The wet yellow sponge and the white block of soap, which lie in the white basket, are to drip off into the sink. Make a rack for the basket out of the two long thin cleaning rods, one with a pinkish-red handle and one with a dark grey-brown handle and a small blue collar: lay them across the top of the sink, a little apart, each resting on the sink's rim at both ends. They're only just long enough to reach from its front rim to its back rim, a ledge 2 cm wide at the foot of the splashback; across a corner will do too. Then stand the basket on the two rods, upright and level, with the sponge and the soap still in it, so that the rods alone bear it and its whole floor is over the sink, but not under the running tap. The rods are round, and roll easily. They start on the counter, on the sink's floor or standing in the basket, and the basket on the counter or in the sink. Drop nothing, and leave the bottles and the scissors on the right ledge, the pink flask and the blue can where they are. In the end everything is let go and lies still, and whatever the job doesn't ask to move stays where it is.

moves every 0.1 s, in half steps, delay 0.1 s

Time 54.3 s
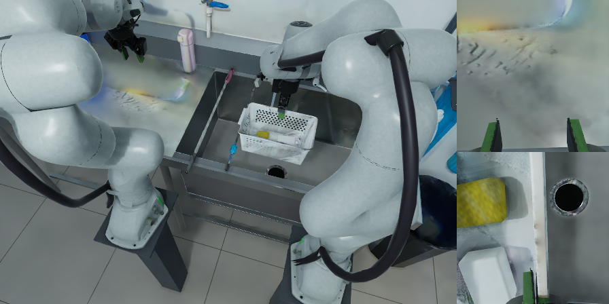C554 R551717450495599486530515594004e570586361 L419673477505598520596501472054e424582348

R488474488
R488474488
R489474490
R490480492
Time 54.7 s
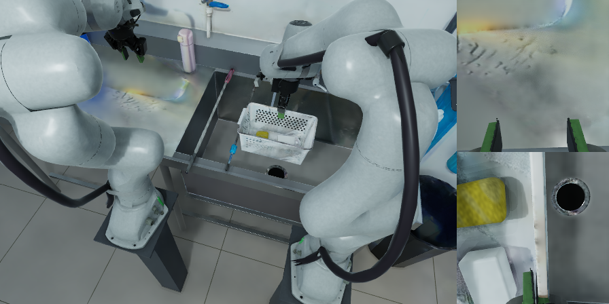C554 R551715449495599485530516594004e570585360 L419673477505598520596501472054e424582348

R494488494
R500498496
R502504496
R502508496
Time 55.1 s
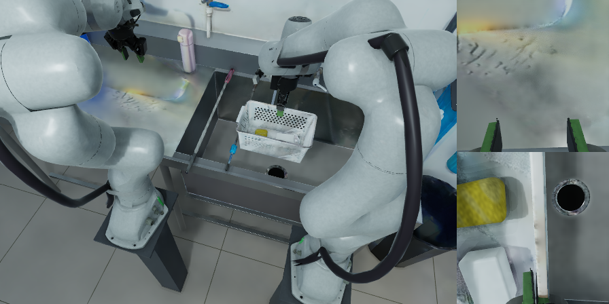C554 R550713449495599485530515594004e570585358 L419673477505598520596501472054e424582348

R499506498
R497504502
R495502503
R496502505
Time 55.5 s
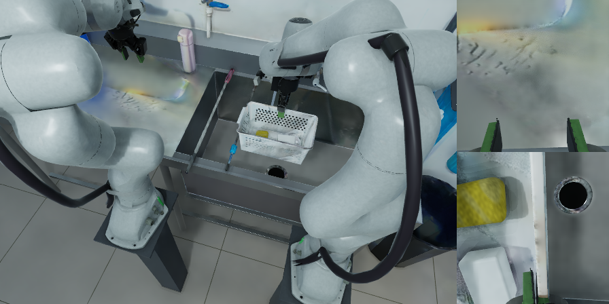C554 R550714448496599485531516594004e570585358 L419673477505598520596501472054e424582348

R496502505
R496502505
R498502504
R497502502
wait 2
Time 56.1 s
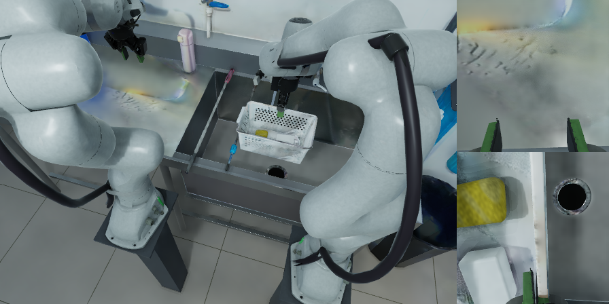C554 R550714449495599485531515594004e570585358 L419673477505598520596501472054e424582348

hold
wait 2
R473492505
R446484511503498501496
R419476516
